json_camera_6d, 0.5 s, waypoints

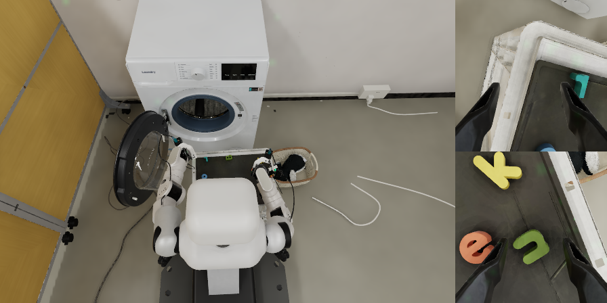R 171 91 1209, 15 2 99, 95 27 -14, 38. L -176 27 1210, 13 2 99, 89 -44 -11, 40. Camera 1608, 1 -46 -89
{"right": {"position": [0.171, 0.091, 1.209], "rotation": [0.270, -0.963, -0.025, 0.952, 0.271, -0.144], "gripper": 0.038}, "left": {"position": [-0.176, 0.027, 1.210], "rotation": [-0.435, -0.898, 0.069, 0.892, -0.440, -0.106], "gripper": 0.040}}

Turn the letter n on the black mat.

{"right": {"position": [0.169, 0.094, 1.210], "rotation": [0.399, -0.916, -0.040, 0.894, 0.398, -0.206], "gripper": 0.039}, "left": {"position": [-0.176, 0.027, 1.210], "rotation": [-0.436, -0.897, 0.071, 0.891, -0.441, -0.107], "gripper": 0.040}}
